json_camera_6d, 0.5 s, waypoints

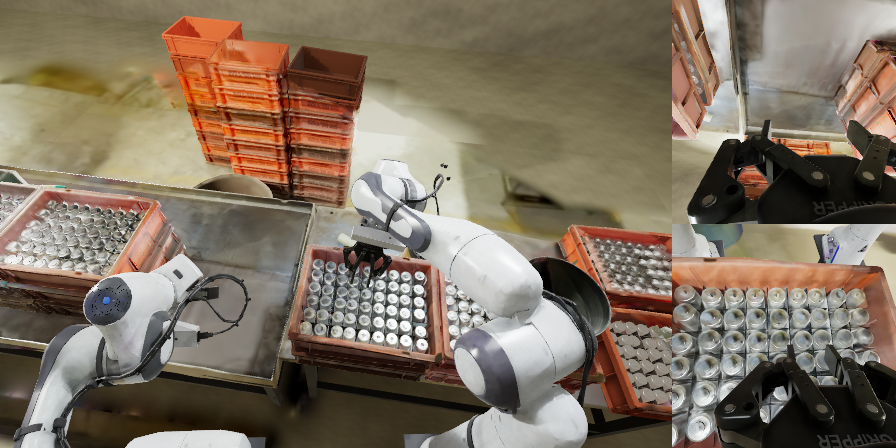R 69 162 935, -21 94 28, -97 -23 2, 41. L -356 170 829, -4 16 99, -100 -1 -4, 88. Camera 1126, 3 -62 -78
{"right": {"position": [0.069, 0.162, 0.935], "rotation": [-0.080, 0.265, -0.961, -0.974, -0.225, 0.019], "gripper": 0.041}, "left": {"position": [-0.356, 0.170, 0.829], "rotation": [-0.005, 0.987, -0.163, -0.999, -0.011, -0.037], "gripper": 0.088}}

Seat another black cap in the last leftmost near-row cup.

{"right": {"position": [0.222, 0.060, 1.022], "rotation": [0.258, 0.574, -0.777, -0.953, 0.022, -0.301], "gripper": 0.040}, "left": {"position": [-0.356, 0.170, 0.829], "rotation": [-0.005, 0.987, -0.163, -0.999, -0.011, -0.037], "gripper": 0.088}}
